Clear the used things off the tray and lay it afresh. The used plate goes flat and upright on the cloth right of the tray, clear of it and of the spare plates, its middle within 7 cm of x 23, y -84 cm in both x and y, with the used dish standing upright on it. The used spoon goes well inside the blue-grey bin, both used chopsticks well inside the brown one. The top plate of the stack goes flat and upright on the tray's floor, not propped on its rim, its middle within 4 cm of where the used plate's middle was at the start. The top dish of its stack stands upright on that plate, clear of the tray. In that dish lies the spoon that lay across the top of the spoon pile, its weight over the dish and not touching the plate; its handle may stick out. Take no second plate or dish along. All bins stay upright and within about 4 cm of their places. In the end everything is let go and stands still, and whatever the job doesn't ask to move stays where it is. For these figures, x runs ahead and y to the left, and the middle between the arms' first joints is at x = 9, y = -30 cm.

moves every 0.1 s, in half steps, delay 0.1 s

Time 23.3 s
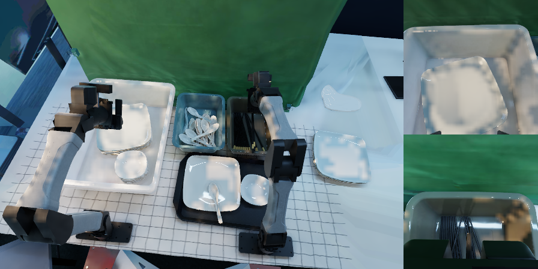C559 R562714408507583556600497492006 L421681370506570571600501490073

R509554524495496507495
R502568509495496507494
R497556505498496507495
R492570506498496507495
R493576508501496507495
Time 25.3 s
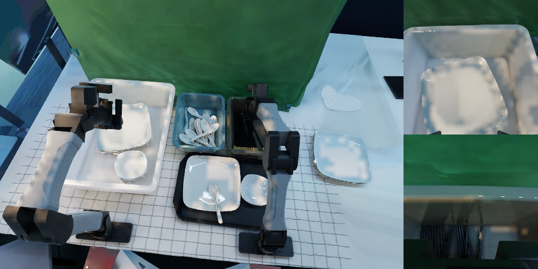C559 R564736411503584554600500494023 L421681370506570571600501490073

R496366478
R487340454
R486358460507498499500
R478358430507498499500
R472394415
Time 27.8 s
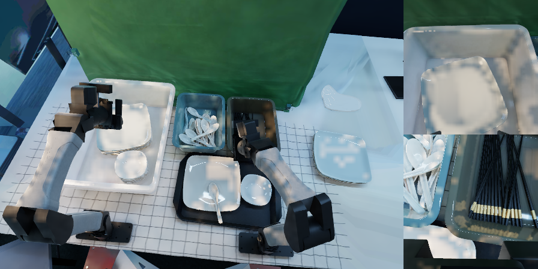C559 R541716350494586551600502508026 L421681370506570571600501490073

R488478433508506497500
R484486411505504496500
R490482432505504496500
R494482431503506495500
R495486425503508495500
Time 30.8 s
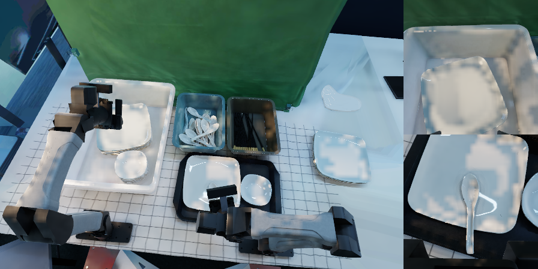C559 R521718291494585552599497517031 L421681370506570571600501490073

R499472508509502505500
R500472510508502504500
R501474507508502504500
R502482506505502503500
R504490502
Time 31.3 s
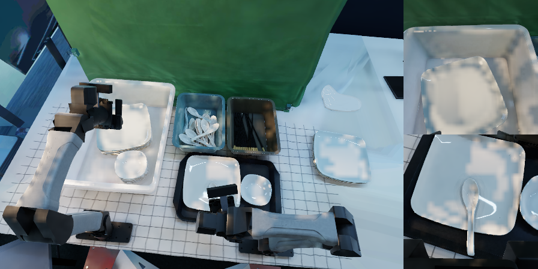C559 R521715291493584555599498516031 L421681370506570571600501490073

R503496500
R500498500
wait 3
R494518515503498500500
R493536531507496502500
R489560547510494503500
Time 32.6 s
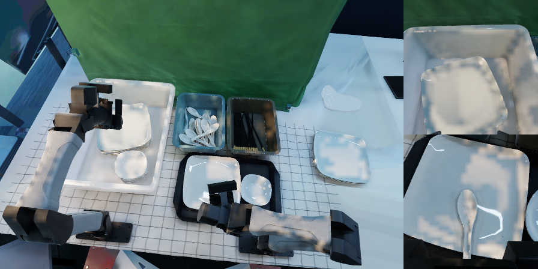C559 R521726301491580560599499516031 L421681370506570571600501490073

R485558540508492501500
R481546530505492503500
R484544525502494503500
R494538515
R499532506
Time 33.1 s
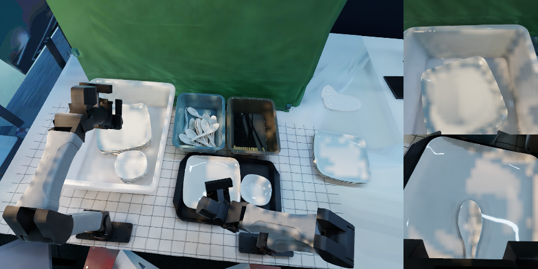C559 R519734308489577563598499518031 L421681370506570571600501490073

R500524500499496498495
R503524498498496497495
R509526495496496495495
R509526495496496495495
R509524495496498495495
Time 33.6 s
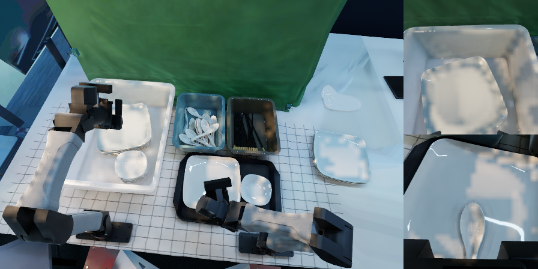C559 R518735308488576564598500519022 L421681370506570571600501490073

R505516496496498498495
R502510496497500500495
R500504497498500501495
R499502498498500501495
R500502497498500501495
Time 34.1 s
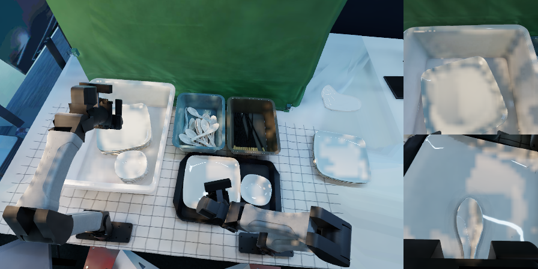C559 R519737308489577563598498520014 L421681370506570571600501490073

R500502497498500501495
R500502497498500501507
R500486497
R503468498
R500446503
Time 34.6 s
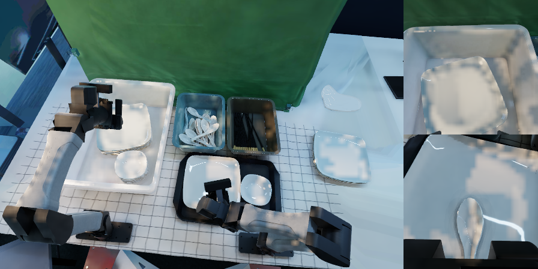C559 R519737308488577563598499520013 L421681370506570571600501490073

R497426510
R487404528506500501500
R484392538508500501500
R488402537509498498500
R495414532508498497500
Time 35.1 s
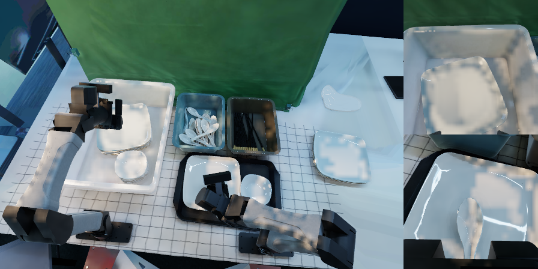C559 R515724312487576564598501519013 L421681370506570571600501490073

R504444518503498495500
R509466508502498493500
R510478503
R507480502
R502480503
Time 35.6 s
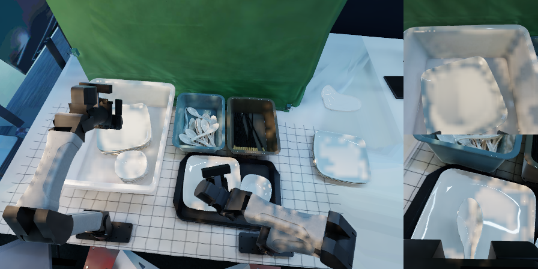C559 R515719314487576564598500520013 L421681370506570571600501490073

R501478504
R501480504
R501484504
R502492503
R504496502
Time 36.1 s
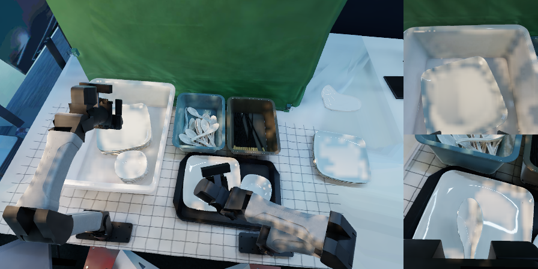C559 R516717314488576564598499521013 L421681370506570571600501490073

R502496503
R501494504
R500494503
R500496503
R500496503
hold
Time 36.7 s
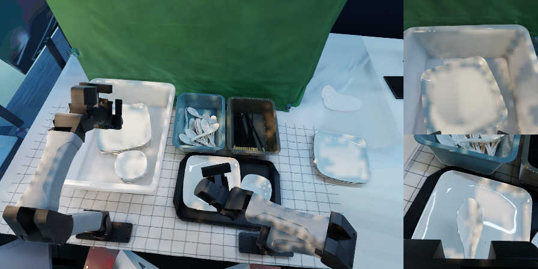C559 R516717315488575565598498520013 L421681370506570571600501490073

hold
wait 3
R494498518501502502500
R489496534501504502500
R481492563501506502500
R469494580501506502500
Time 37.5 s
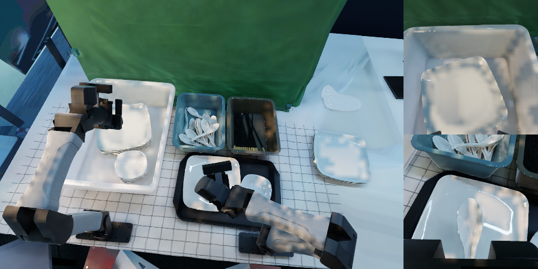C559 R517715318490575566598498517013 L421681370506570571600501490073

R463498582500504503500
R456498580499502506500
R455498581499500506500
R453498585499500506500
R454500587498500507500
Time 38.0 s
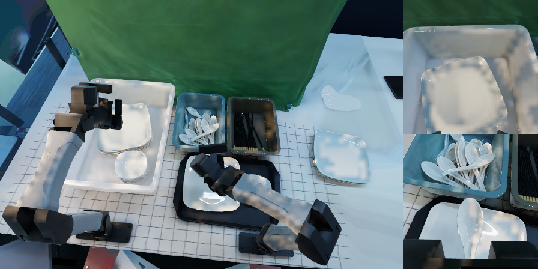C559 R513712336497573568600496508013 L421681370506570571600501490073

R455500589498502507500
R457502587499502506500
R457504587498502504500
R458508586498502504500
R461510586497502505500
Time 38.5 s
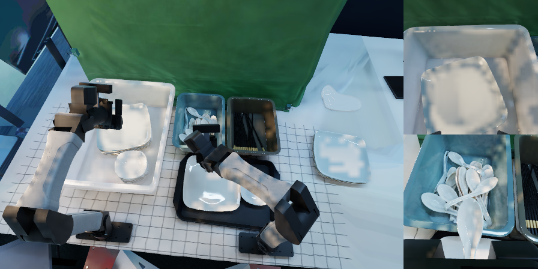C559 R507709352500572569600497503013 L421681370506570571600501490073

R464516584495502504500
R464520584494502502500
R467526582493500501500
R469534577492498499500
R474542574489496499500
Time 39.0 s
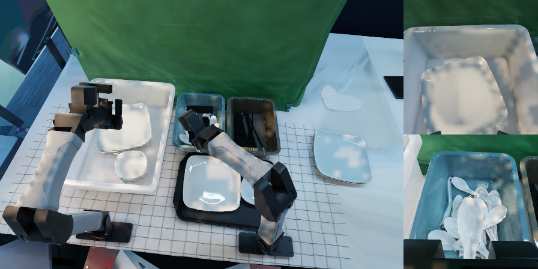C559 R501706371502569572600500498013 L421681370506570571600501490073

R476546573488494497500
R474552574488494497500
R474554574486494495500
R474558571486492495500
R476564570486492495500
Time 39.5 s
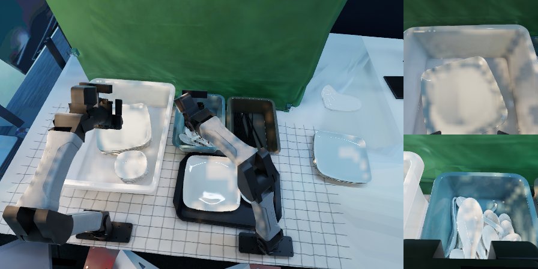C559 R496707390502568573600501496013 L421681370506570571600501490073

R479570567483492495500
R482572555483494495500
R488596537483494495500
R495620517482494494500
R497634505482492494500
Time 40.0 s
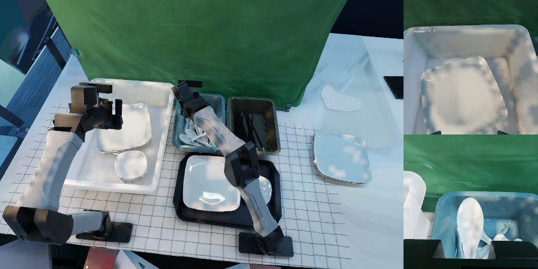C559 R492711404502568573600501497013 L421681370506570571600501490073

R495638507485494497500
R495630504487494500500
R494618505491494502500
R492592503492494503500
R491570505495496504500
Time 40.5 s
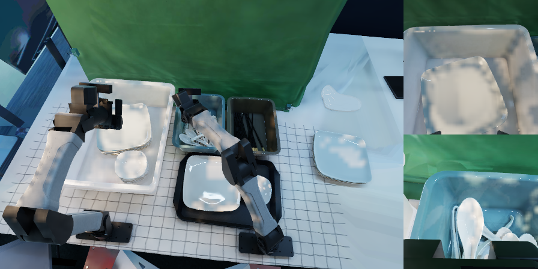C559 R493725404504572570600498497013 L421681370506570571600501490073

R491558505495496504514
R494558502494496502514
R496560498491496502509
R498562497490496500500
R498560494489496499500
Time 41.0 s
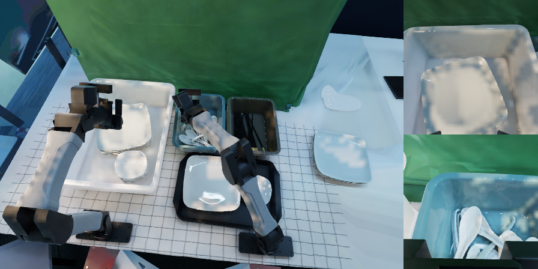C559 R491727405502570571600500498027 L421681370506570571600501490073

R501548494490496497500
R501526494494498499500
R501508494
R503480485
R505456473
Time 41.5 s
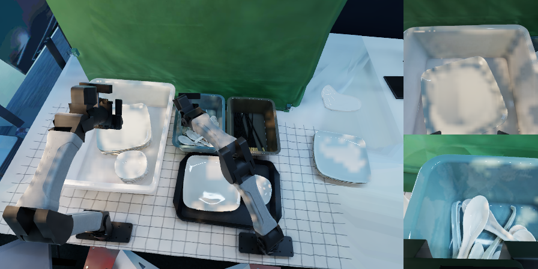C559 R491733405500573568600500500027 L421681370506570571600501490073

R505418451
R506378429
R510358409499496493500
R503370429505496496500
R499374424508494494500
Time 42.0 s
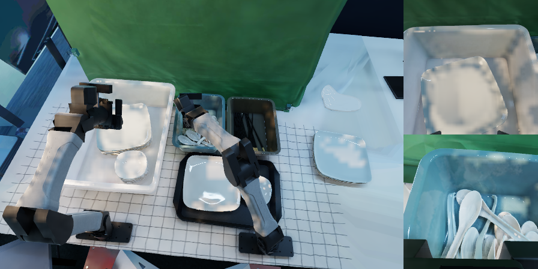C559 R493727397501576565600497501027 L421681370506570571600501490073

R507398421506488485500
R522418404503484475500
R526426406503480472500
R524422407508478471500
R525418412511478471500
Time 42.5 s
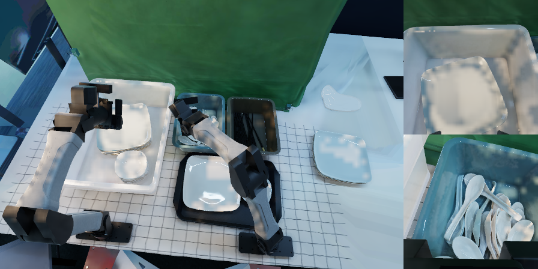C559 R494718382501577563599488512027 L421681370506570571600501490073

R526418416512478473500
R527418415512478473500
R528422412511476471500
R529426417509478473500
R531428413509478473500
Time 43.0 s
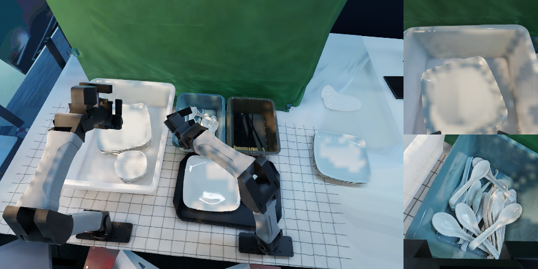C559 R496713365503577563592473529027 L421681370506570571600501490073

R532430411509478473500
R535434414509478473500
R535438414509476470500
R536442413509476470500
R537448420509478473500
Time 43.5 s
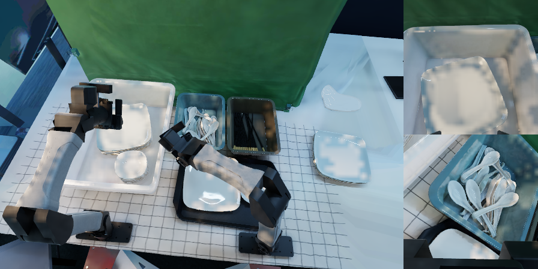C559 R499709349504577563580459544027 L421681370506570571600501490073

R538454419508478471500
R540456418509476470500
R537460430509480473500
R537466428510476474500
R537472428510474474500
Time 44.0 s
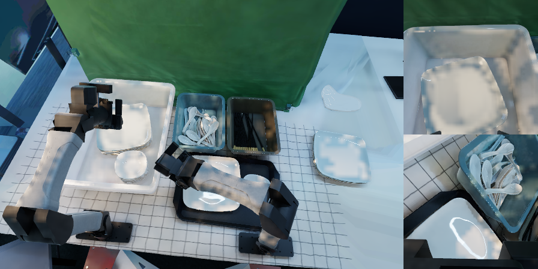C559 R502708333507577563563447557027 L421681370506570571600501490073

R536474436511476479500
R532480434510474480500
R532488437510472480500
R529486447511476481500
R527492443510474480500
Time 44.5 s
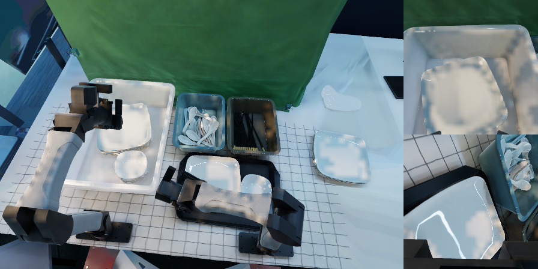C559 R506712318508577564542439568027 L421681370506570571600501490073

R524498446509474483500
R523496451510476484500
R521496456509478485500
R516490465511482491500
R515490470509484493500
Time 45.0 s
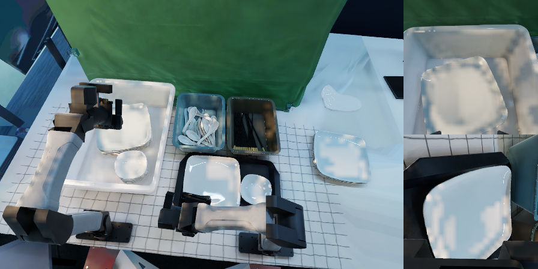C559 R510718307509576564520436574027 L421681370506570571600501490073

R513488475509486495500
R510486480509490498500
R506482488508494501500
R504482492510494503500
R504482492508494501500
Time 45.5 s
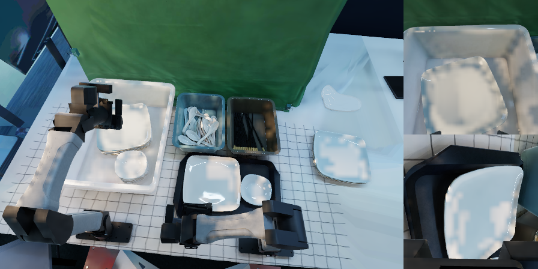C559 R512721302508576565509435575027 L421681370506570571600501490073

R504486489508494501500
R503486488508494501500
R505488486508494501500
R504486492508496501500
R502484496508496501500
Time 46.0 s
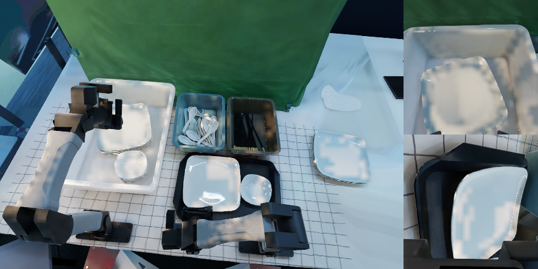C559 R512722299506576565505435575027 L421681370506570571600501490073

R501482502507498502500
R501482502507498502500
R501482502507498502500
R501482502507500502500
R501482502507500502500
R500484503507500502500
R497486502504500505500
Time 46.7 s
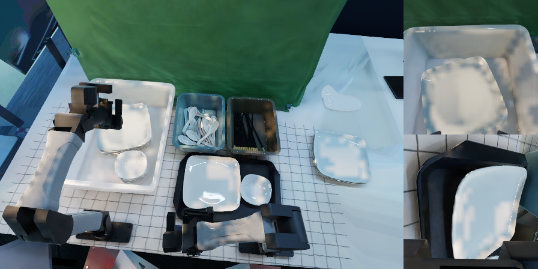C559 R513721299507574567503433574027 L421681370506570571600501490073

R496490501502500506500
R494492499502500506500
R494494499
R494496499
R496498501
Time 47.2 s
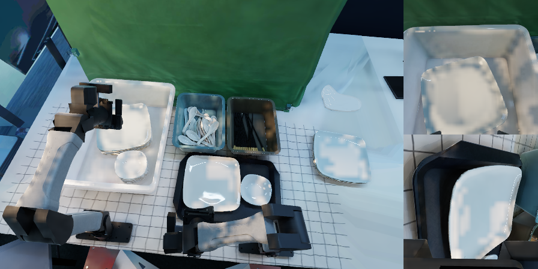C559 R513720299506573568503432573027 L421681370506570571600501490073

R497498500
R497498500
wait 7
R499524498496500501500
R502548499491500502500
R506574501487500500494
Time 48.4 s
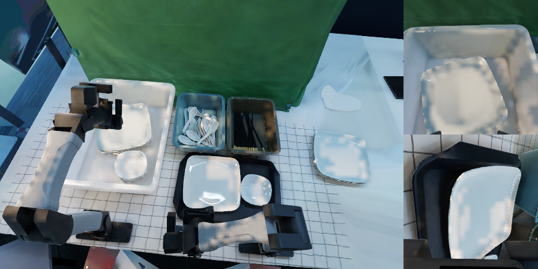C559 R512721299504573568505432573027 L421681370506570571600501490073

R511596501483498498494
R509594508483498495500
R505586513486498495500
R501574517490498497500
R502566519492498496500
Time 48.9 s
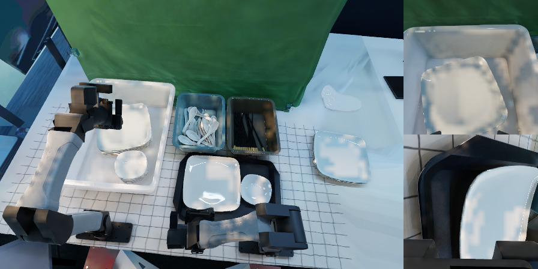C559 R514731301504576565506435575020 L421681370506570571600501490073

R505558519493498495500
R506552518495496494500
R510542515502496493500
R511536511508496491500
R514530515518498491500
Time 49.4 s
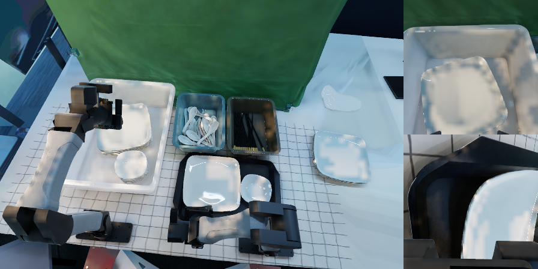C559 R512736304502576565507435575020 L421681370506570571600501490073

R518524519525500490500
R519518521528500491500
R516514520529500492500
R515512519528500493495
R516512518528500493495
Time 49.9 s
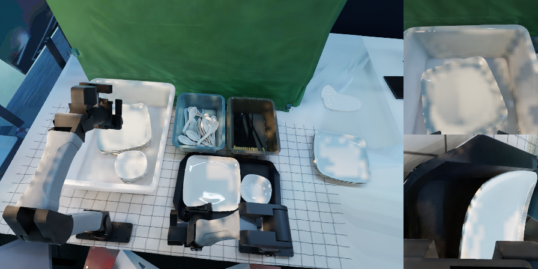C559 R513737307504566575505425566020 L421681370506570571600501490073

R517512515521502494500
R517510512515500493500
R518510506512500493484
R518512504509500493485
R518512504508500491500
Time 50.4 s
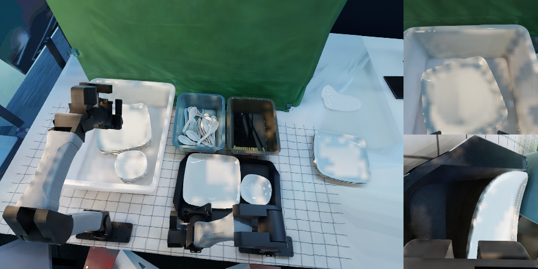C559 R512737309504560580506420560003 L421681370506570571600501490073

R519512505508500491500
R519512505508500491500
R519512505507500489500
R515502503510500490498
R511490501513500490498
